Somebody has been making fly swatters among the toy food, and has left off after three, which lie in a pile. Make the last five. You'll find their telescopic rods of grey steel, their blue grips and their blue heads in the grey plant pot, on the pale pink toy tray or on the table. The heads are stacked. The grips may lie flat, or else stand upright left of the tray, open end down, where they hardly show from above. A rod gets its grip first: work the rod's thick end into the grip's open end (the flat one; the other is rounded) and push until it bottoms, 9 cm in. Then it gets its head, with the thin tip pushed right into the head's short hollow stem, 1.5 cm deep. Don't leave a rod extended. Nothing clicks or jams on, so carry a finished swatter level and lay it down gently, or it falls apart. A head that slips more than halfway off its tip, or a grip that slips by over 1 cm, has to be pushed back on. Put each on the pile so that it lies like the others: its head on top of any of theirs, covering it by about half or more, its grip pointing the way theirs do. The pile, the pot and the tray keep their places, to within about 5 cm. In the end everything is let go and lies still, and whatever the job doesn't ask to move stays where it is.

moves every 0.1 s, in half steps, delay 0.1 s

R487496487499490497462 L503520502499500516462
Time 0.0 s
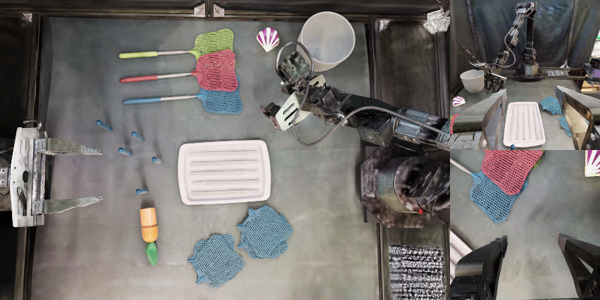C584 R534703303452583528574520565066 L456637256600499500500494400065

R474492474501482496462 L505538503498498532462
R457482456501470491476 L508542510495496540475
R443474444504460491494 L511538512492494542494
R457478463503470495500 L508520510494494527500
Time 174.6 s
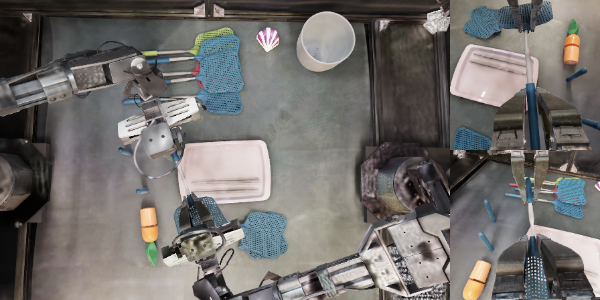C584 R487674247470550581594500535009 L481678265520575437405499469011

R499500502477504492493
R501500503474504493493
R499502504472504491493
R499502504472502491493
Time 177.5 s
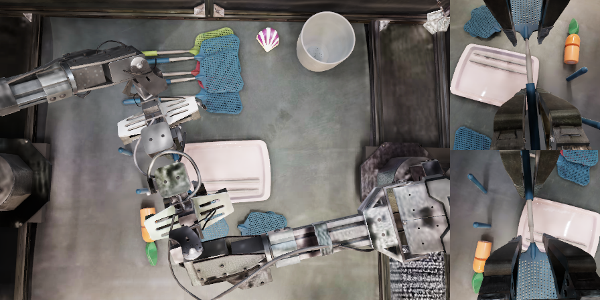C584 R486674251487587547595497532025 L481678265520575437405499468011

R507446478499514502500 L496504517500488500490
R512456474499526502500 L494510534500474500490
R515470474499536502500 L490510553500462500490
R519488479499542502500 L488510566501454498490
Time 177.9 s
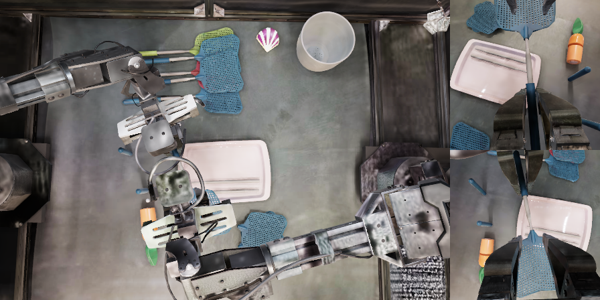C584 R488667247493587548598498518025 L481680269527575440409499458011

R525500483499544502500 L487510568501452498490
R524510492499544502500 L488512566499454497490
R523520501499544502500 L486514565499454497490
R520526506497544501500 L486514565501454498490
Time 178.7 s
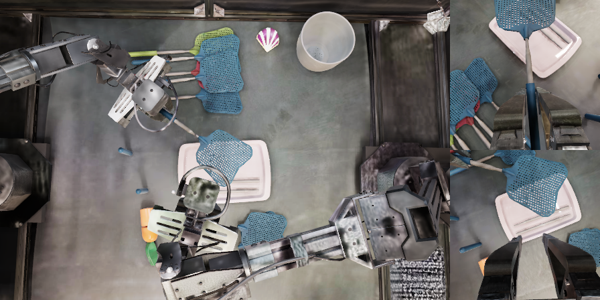C584 R495674246518587546594499465025 L478687289555575462443499418011

R514528523497548501500 L485522564501452498490
R512528522499548502500 L486526562501452498490
R510530521500546500500 L484528561501454498490
R511528519498546499500 L484532558500454500490
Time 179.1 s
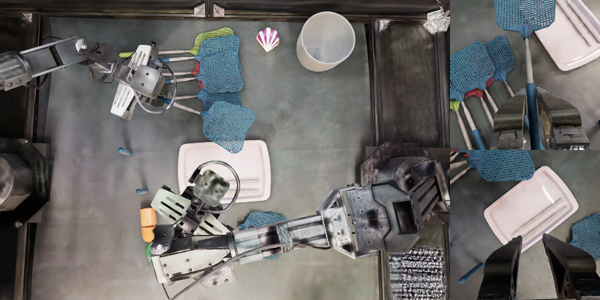C584 R497680248529587539580500440025 L476691299564574478467500406011

R511528517498544499500 L484534554500456500490
R507516514497532501500 L486528536500468500490
R506514513497528501500 L487532527499472502490
R507512512500526500500 L488534523499476502490
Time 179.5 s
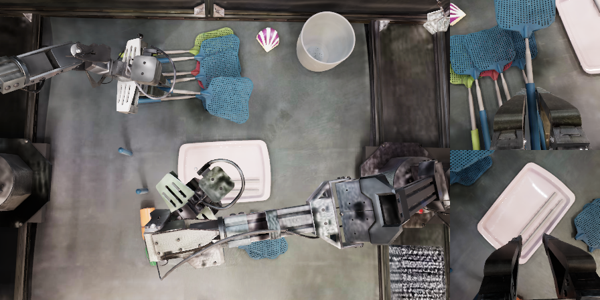C584 R499684250536588532566500425025 L475695306568573492488501401011

R506514513500526500500 L489534521499478502490
R505510510500522500500 L489530514499482502490
R503506509497516501500 L490522508501488503490
R503504509497516501500 L490520505501490503490
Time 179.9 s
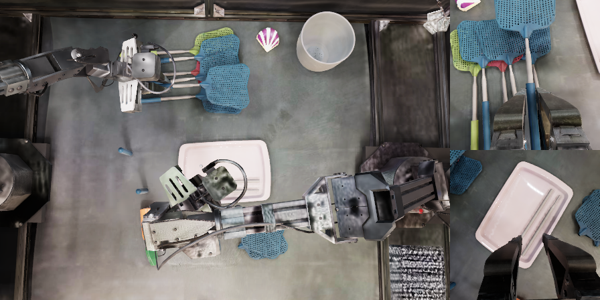C584 R499687250539588528557501418025 L475699309569572500500501400011

R505508510498520499500 L493520500501492503490
R504512512500524500500 L493522500498492503490
R504514512500524500500 L493522500498492503490
R503508509497520501500 L494520498501494503490
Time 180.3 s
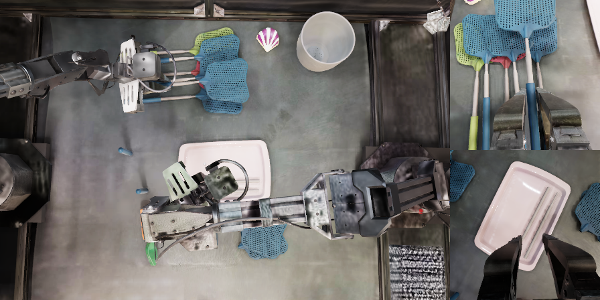C584 R500689251542588524547501412025 L474701310569572504505500400011

R503502509497512501500 L492514497
R502500508498508499500 L493512496
R503498507 L493510496
R501498506 L492510495
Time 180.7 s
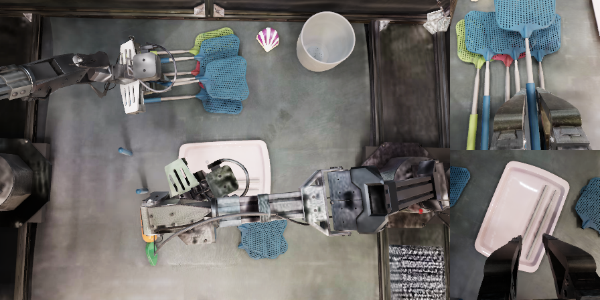C584 R500690251543588522544501410025 L474701310569572506507501400011

R501496506 L493510493
R501496506 L495508497
R501498506 L497504498
hold
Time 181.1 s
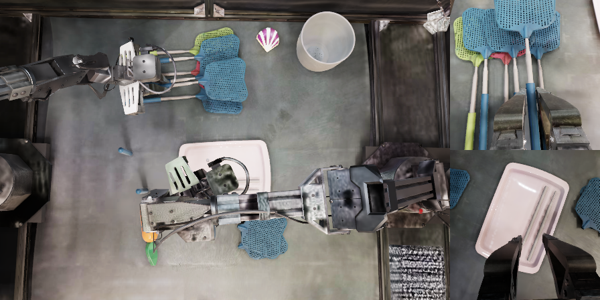C584 R500690252543588521542500409025 L474702310568573505506501400011

hold
hold
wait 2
R502504501500506500500 L501508503499500502490
R502508501500512500500 L501514503499500504490
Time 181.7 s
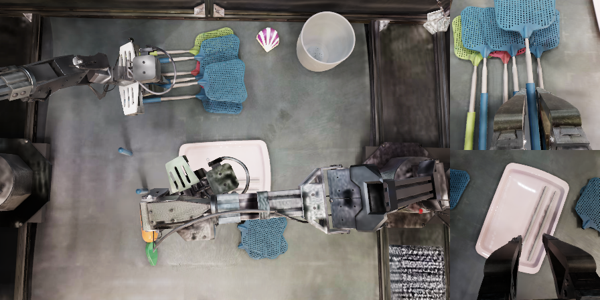C584 R500690252544588520541500409025 L473703310568574505506501400011

R503518502500522500500 L501526503497500508490
R502526504500530500500 L504534505499500509490
R504534505500534500500 L507530507501500506490
R506538506498536499500 L507526507
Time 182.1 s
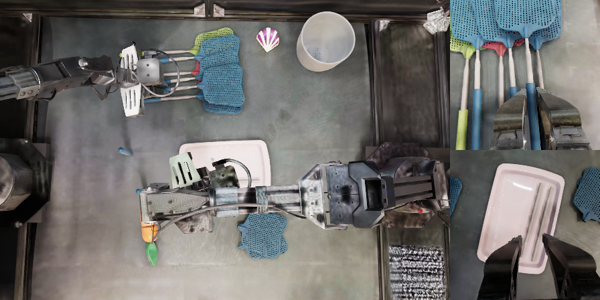C584 R500692252545588513525501403025 L472709309563577504506500400011

R507534504499528497500 L507514507
R508528503499520497500 L507508507
R507520500499510497500 L506504506
R506514499 L506502506
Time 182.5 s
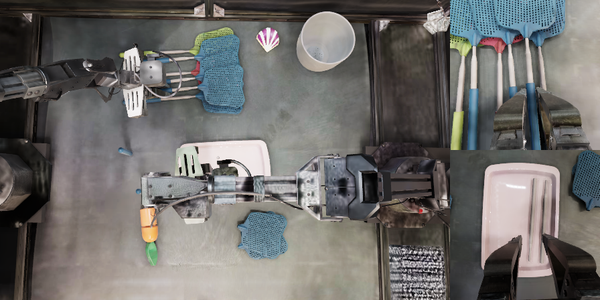C584 R501696253546589506510502401025 L473711310564577504506500400011

R506510499 L504502505500500500514
R506510499 L502504504499500502508
R506510499 L502502504499502502505
R506508499
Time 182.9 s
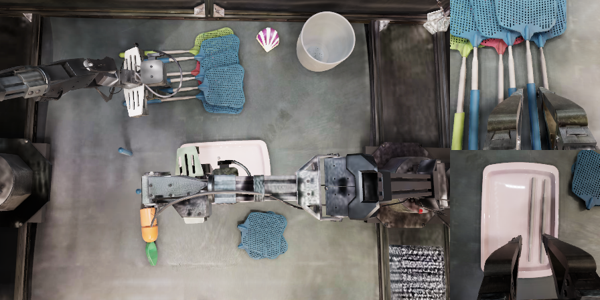C584 R501696253546589506510502401025 L473711310563577504506500400019

R504508501 L501504503
R502504501
L499488502
L498472503
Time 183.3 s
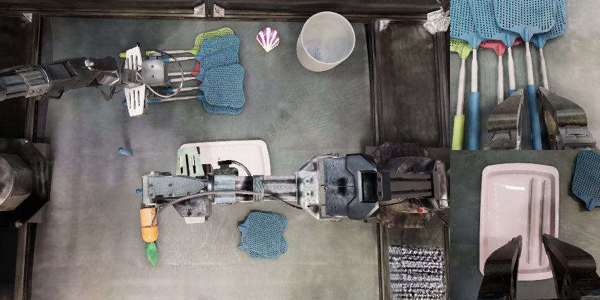C584 R501697253547588506510501401025 L474711310563577503506499400018

L499452502502498504509
L502432504505496503509
L504432505506494509505
L505444503506492513500
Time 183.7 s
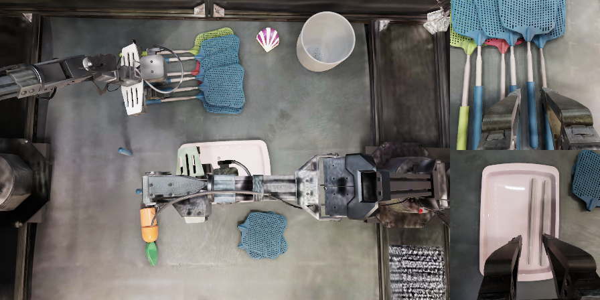C584 R501697253547588506510501401025 L472705310559581504512497401026

L506452502506490516500
L506454502505490518500
L502452501503488521500
L500450500504486524500
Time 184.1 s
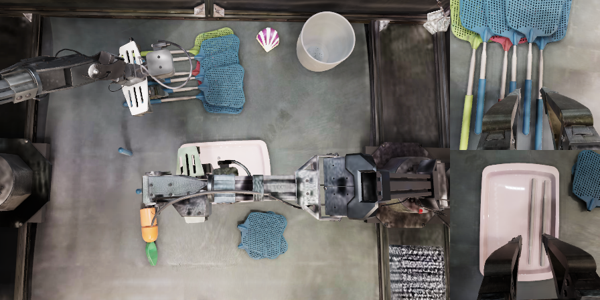C584 R501697253547588506510501401025 L472700308547588507522496403026

L498448499503484525500
L496446495501482527500
L494444494499480528500
L492446490496478528500
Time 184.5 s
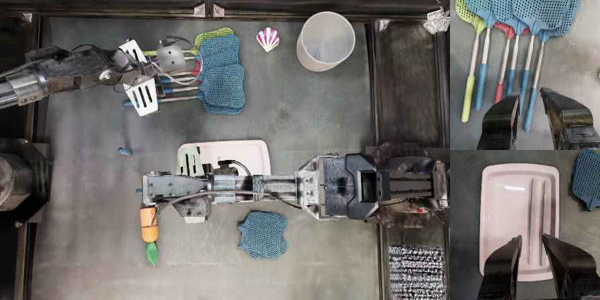C584 R501697253547588506510501401025 L470695307528596509536498407026

L492452487493476529500
L491458485490476530500
L489460481489476528500
L486462481487476527500
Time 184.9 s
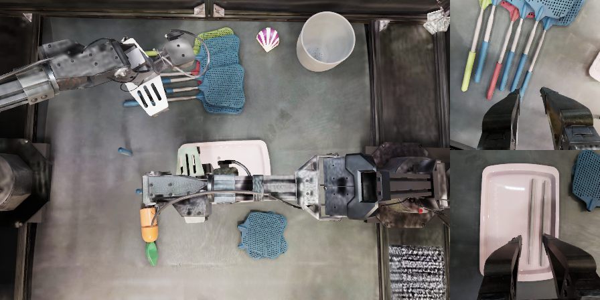C584 R501697253547588506510501401025 L467688303508600504551499414026

L487462480485476526500
L485466479484474525500
L487468475482474524500
L487468472480474523500
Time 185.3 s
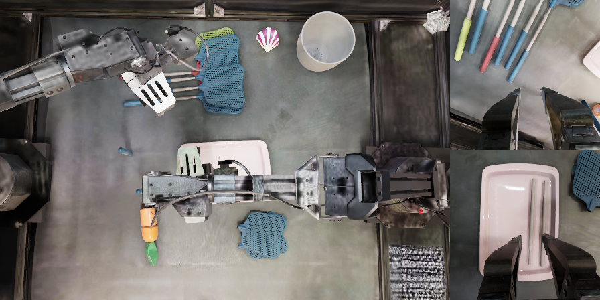C584 R501697253547588506510501401025 L463684299490599492564500423026

L485470471479474522500
L483470475479472522500
L480472475477472521500
L478476479477472521500
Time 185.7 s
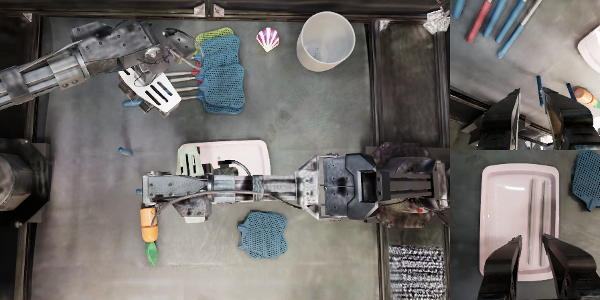C584 R501697253547588506510501401025 L460681292478594475575500434026

L479478477475470520500
L480480475475470517500
L480484475475472517500
L481488478477474514500
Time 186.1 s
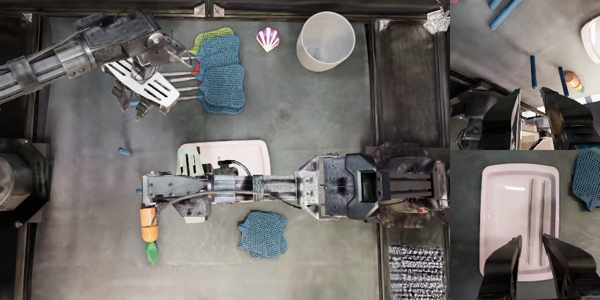C584 R501697253547588506510501401025 L457679287473586456585500448026

L485492483482480510500
L487498487485484509500
L486502489485484509500
L488504490486484507500
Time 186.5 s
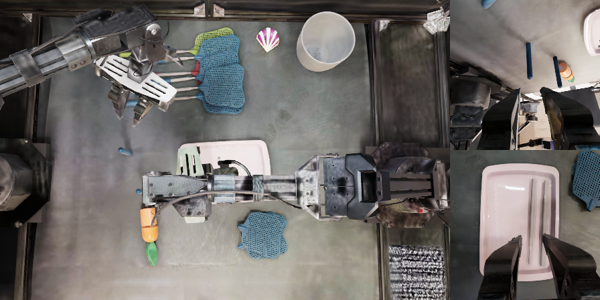C584 R501697253547588506510501401025 L455679284473579444590500457026

L487504491486486507500
L488506492486486507500
L490508493486486507500
L492504497492490505500
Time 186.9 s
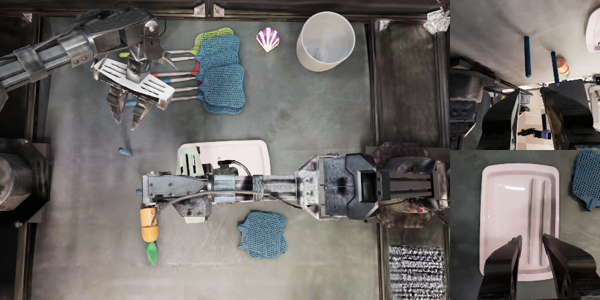C584 R501697253547588506510501401025 L454681282475572436593500464026

L494498501498494503500
L494496501
L494496501
L494496501
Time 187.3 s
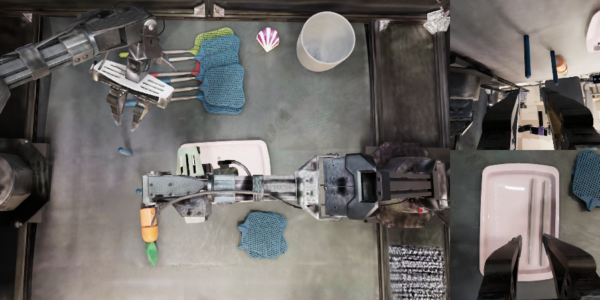C584 R501697253547588506510501401025 L454682282475571434594500465026

L496496502
L496496502
L496494502
L497496501
L500496500
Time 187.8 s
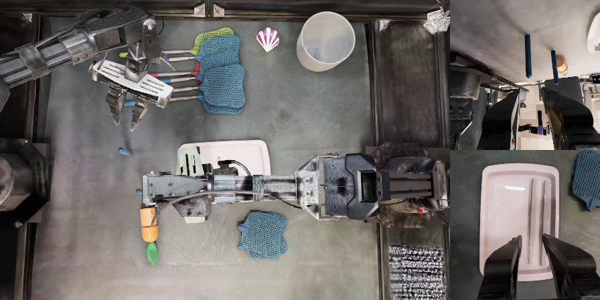C584 R501697253547588506510501401025 L453682282475571434594501466026

L500496500
L500496500
L500496500
hold
hold
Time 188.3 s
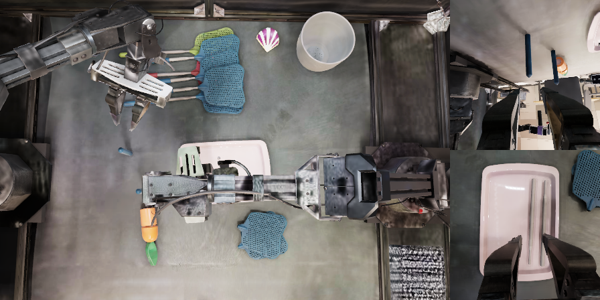C584 R501697253547588506510501401025 L453681282476571434594501466026

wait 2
R500512500498500499492 L499508494
R498522499498500499492 L493516488
R496540499500500500495 L489532474
R496556499 L485542464
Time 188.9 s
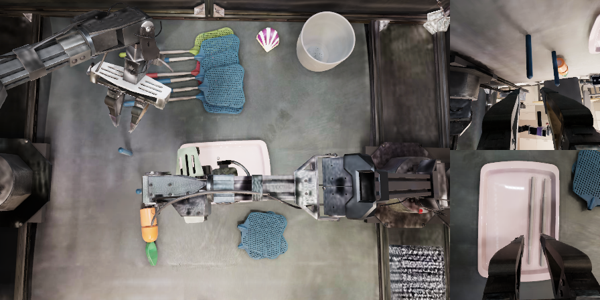C584 R500700253546588506510501401019 L452684281476571434595502467026

R498552499499498497500 L487542461
R503544499 L488538459
R504526501 L492532461
R504514501 L493528467
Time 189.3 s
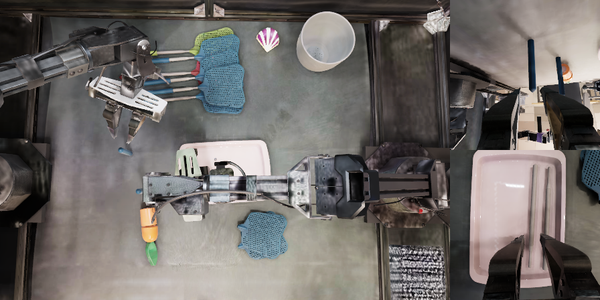C584 R499707253546589506511501401019 L449691275476571434595502468026

R506512502 L494526470
R506512502 L494526470
R506516502 L495522475
R506518502 L497516479
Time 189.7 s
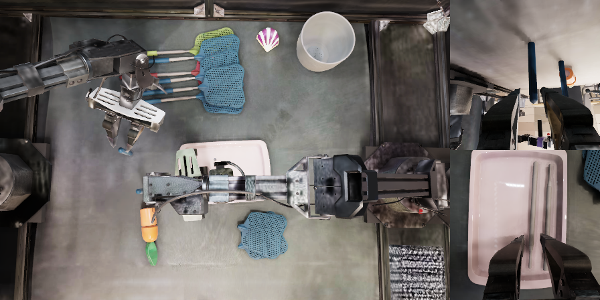C584 R499708253546589506511501401019 L448695271476571434595502468026

R506522502 L500510486
R507524500 L500504488
R507522500 L501502491
R507522500 L501502491
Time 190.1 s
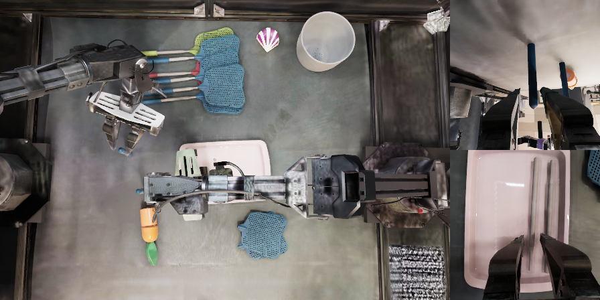C584 R499711253546589506511501401019 L448696270476572434595502468026

R509520501 L501502491
R507516500 L500504493
R509512501 L500502493
R509512501
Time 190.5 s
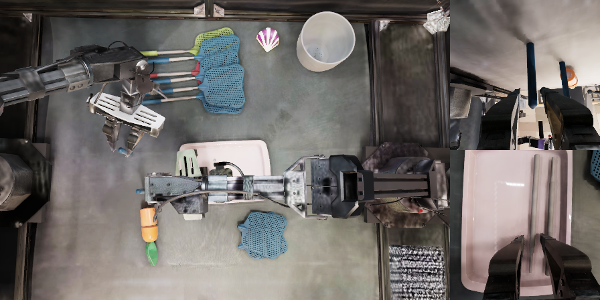C584 R499712253546589506511501401019 L448696269476571434594501466026

R509512501
R510510499
R509510501
R509510501
R509510501501500496482 L502500501498498499473
R509510501501500496482 L500502500500500500473
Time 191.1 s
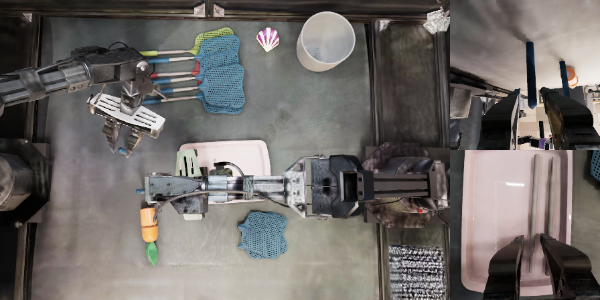C584 R499712254546589506511502401008 L448696269476571434594501466014

R509512494498500496494 L500502500500500500486
R508512495499500497494 L499502502500500500490
R509512494499500497495 L499502502500498500490
R507510493 L499500502500500500490
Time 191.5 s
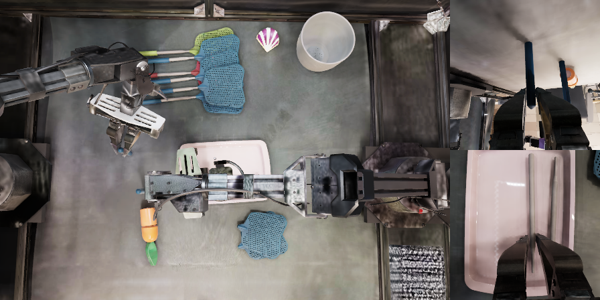C584 R499712254546589506510502401007 L448696269476571434594500466011

R509502494 L499492502
R507492493 L499482502503502499490
R508476495499492497495 L501474506512510493490
R508460495499486497495 L503468509519518489490
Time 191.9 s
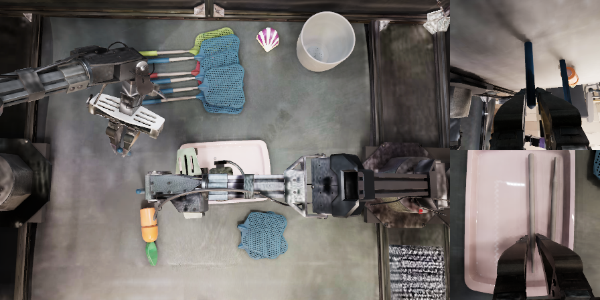C584 R500712254547588506511501401007 L447694269475572435594500465011

R506452494500472500495 L507472512527524484490
R501446498501462503495 L511478512531528482490
R501448498502456504495 L512480515532530480490
R503452499502454504495 L511482517532530480490
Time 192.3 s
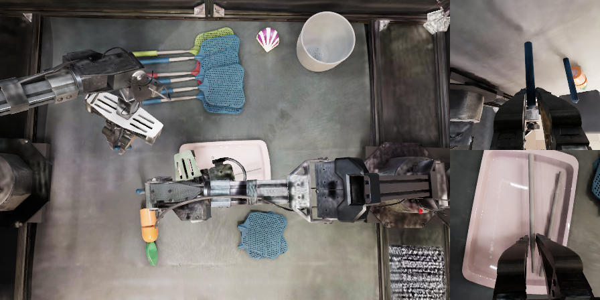C584 R501707254546588514531499405007 L448691271473584452587500450011

R506454499502454504495 L511482517531530477490
R504454501502454504495 L511484517531530477490
R506456502502454504495 L509486515530528476490
R506456502501454506495 L508486517528530475490
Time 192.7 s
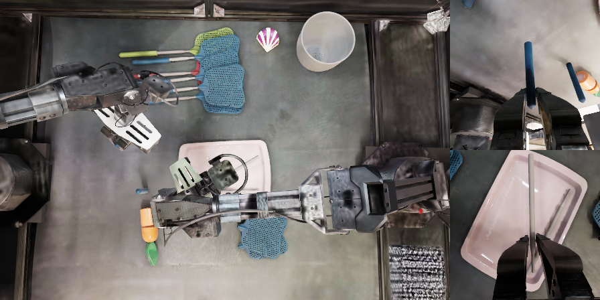C584 R502702253540588526557498418007 L449688273478594473577500436011

R506458502501454506495 L510486518526530474490
R507458500501454506495 L510486518525528473490
R509460501501456506495 L511488517525528473490
R509460501501454506495 L511490517523530472490
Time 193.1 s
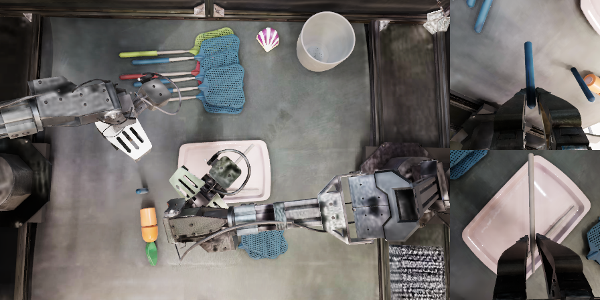C584 R504697253531589535578498437007 L450686276489599490564499423011

R511460502502454504495 L512492518522530469490
R511462502502454504495 L511492519521528468490
R511462502501454506495 L513492520521528468490
R511464502501452506495 L514494519518528469490
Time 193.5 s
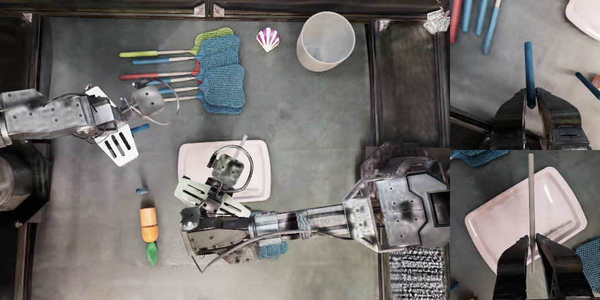C584 R506693253519589541592498461007 L451685279507600503549499413011

R509462501501454506494 L515494517516528468490
R509466501502452504494 L517496518515528467490
R511466502502454504494 L516496520513528465490
R511466502502454504494 L515498521511526464490
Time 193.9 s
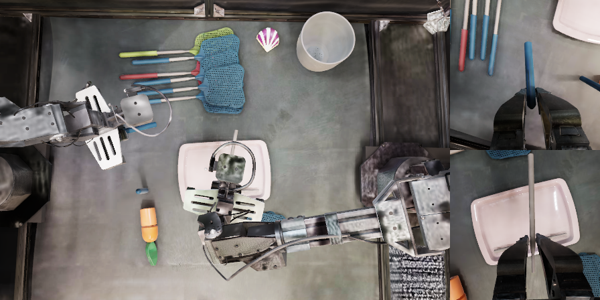C584 R508688253507590544599498489007 L453684280528596508530499404011

R511468502502454504494 L516498523508524465490
R511468502501452506494 L517500521506522466490
R511470502502452504494 L517500518503520466490
R511470502502454504494 L517500518503518466490
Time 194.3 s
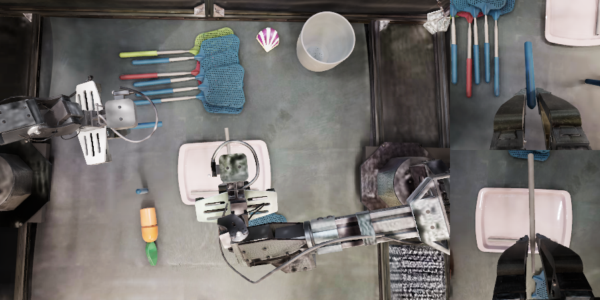C584 R510684254494590543598498518007 L456684283548588505510501401011

R511470502501454503494 L515500517499514468490
R511470502501454503494 L515502517498512470490
R509472504501454503494 L516504515495512471490
R511474505499454504494 L515506514494512472490
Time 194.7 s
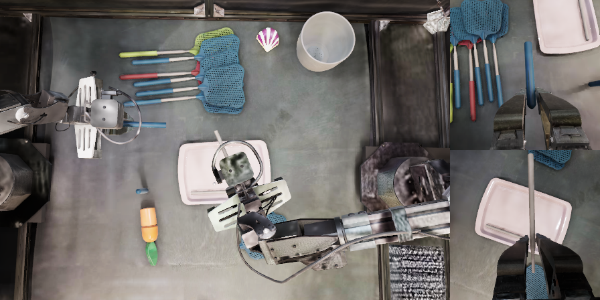C584 R512680253482590539589498546007 L458684284564577499495503400011

R510474507499456504494 L516508513490514472490
R510474511499458504494 L517508511488516471490
R505478518499458502494 L518506509486518470490
R500480522499456502494 L519506508486520467490
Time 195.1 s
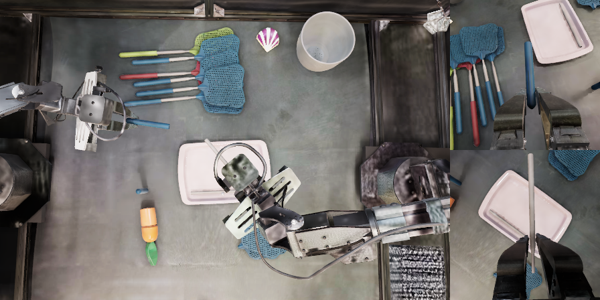C584 R514676253471591531572499570007 L460685285575565487480503402011

R492490523501458503494 L518506505483522467490
R484496521501460503494 L518506502481522466490
R484502518499470502494 L521500501481524466490
R485500516499478502494 L521496504481524466490
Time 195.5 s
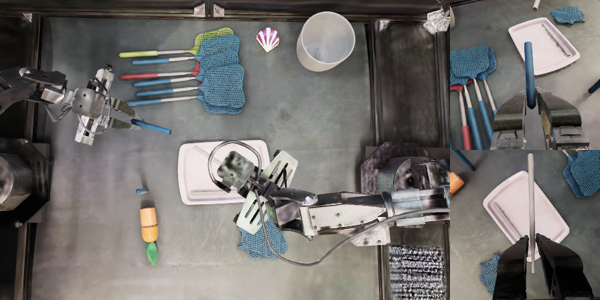C584 R513675256465591522551499586007 L463686284582547469464501407011

R491500511499488502494 L524494504482522469490
R494500506 L523494501484522470490
R496498507 L522494500487514480490
R496498507 L519494500492506487490
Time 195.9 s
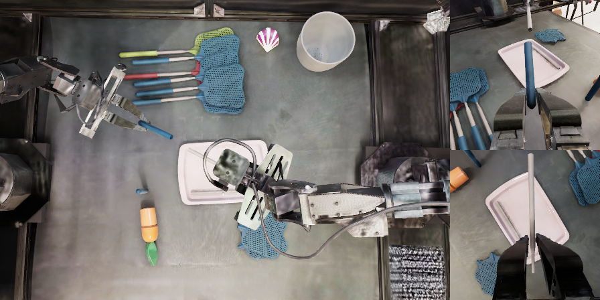C584 R512675256464591519546500589007 L466685282583531453451500413011

R496498507 L518494502495502492490
R497498508 L517494499496502495490
R498498506 L519496496
R498498503 L520494494
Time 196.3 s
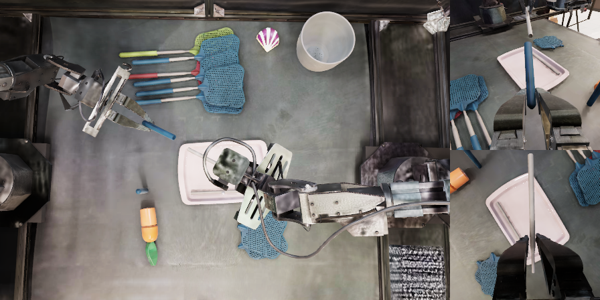C584 R512675257463591519547500588007 L468685282583528452450500413011

L516496498
L510498499
L507500504
L507498504
